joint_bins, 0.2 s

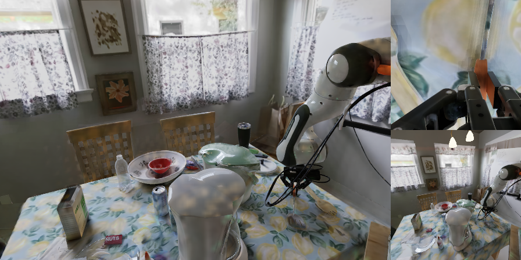R joints -33 38 -7 -124 8 164 22, 417 -362 23, 1 -5 -100, 92 40 -1, 14. Camera 171 558 701, 63 -68 -37, -75 -66 -6

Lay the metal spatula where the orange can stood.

128 128 128 128 128 129 128 0
